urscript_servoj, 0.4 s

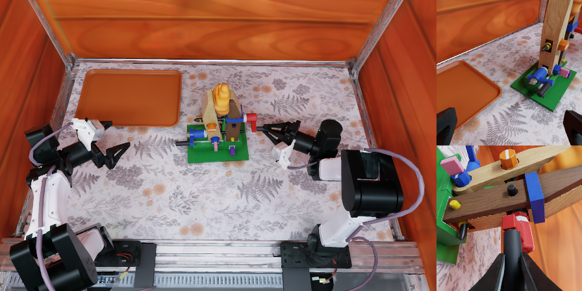R joints 0 97 28 58 -65 -86, 348 -164 155, 45 89 -9, 26 -3 97, 14. L joints 25 61 34 -14 68 40, 286 268 211, 65 -72 -25, -75 -67 0, 86. Camera -146 5 957, 48 -2 -88, 0 -100 3
servoj([-0.0070, 1.6920, 0.4908, 1.0057, -1.1304, -1.5026]) # right
rq_move(215) # right
servoj([0.4408, 1.0581, 0.5851, -0.2471, 1.1922, 0.6910]) # left
rq_move(15) # left

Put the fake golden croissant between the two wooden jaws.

servoj([-0.0061, 1.7062, 0.4789, 0.9536, -1.1140, -1.4954]) # right
rq_move(255) # right
rq_move(13) # left
